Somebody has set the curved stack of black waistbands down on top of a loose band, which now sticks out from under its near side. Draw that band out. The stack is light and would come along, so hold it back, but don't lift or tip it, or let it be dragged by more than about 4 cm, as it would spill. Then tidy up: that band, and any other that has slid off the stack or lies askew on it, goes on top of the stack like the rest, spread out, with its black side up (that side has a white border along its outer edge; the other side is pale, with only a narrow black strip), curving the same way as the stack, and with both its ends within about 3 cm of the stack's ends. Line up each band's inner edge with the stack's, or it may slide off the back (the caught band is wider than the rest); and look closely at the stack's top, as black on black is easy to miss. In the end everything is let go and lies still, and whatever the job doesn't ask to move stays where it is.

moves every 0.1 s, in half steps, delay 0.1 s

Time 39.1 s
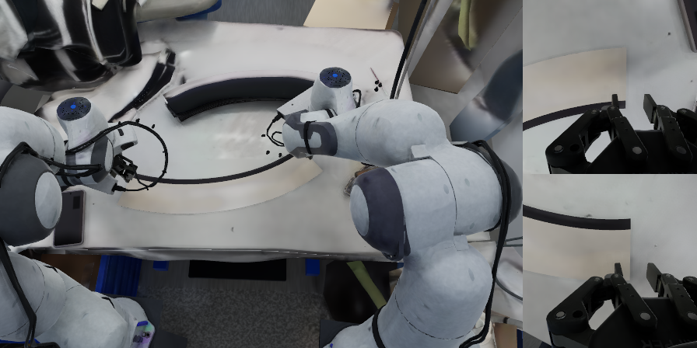C565 R545763391500600499580500561037e561624301 L408763369499600500405499532038e416612293

R499502504
R499500504
R499498504
R501498504
hold
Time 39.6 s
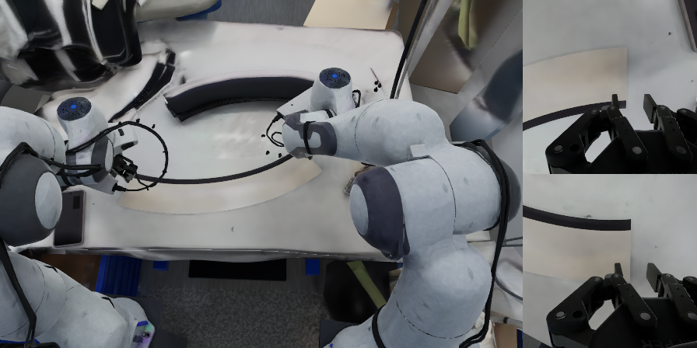C565 R545764391500600499580500561037e561624302 L408763369499600500405499532038e416612293

hold
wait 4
R498516500500498500500 L498514488500494500500
R496530501500494500500 L497530480500490500500
R496530503 L494530479500492500500
R495536505 L491540483
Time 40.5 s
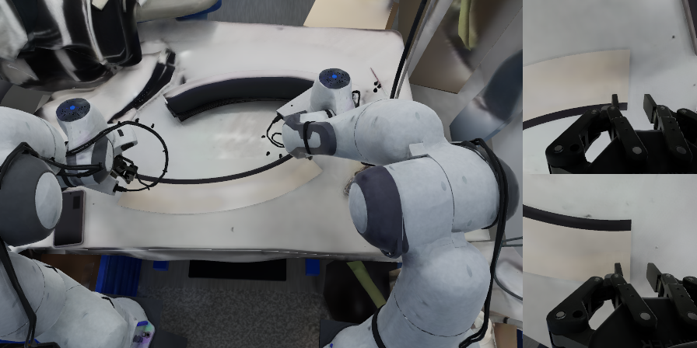C565 R545765391500600499579500562037e561625303 L408764368501600499404501529038e416612293

R493538507502494500500 L490544489
R493532507502494500500e481516517 L487544496
R495530507e478516516 L486544498501504506500
R497524505 L486540500501504506500
R497522505 L486536502501504506500
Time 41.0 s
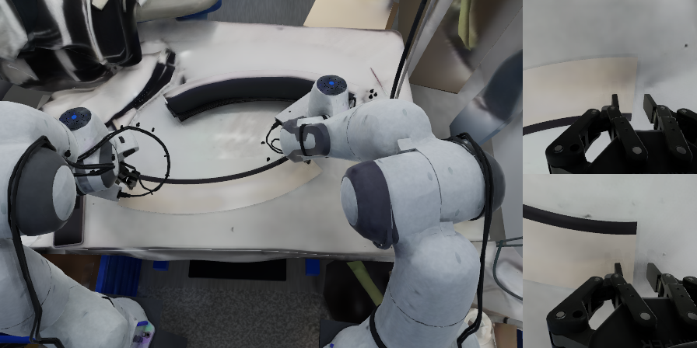C565 R544772391500600498577501564037e559628306 L409770365502600499403502526038e419614297

R499514504 L485528505501504506500
R501512504 L485524507503504506500
R501512504 L485524509503504506500
R501512504e484506503 L485522509503504504500
R498510502e482506503 L485522509501506504500
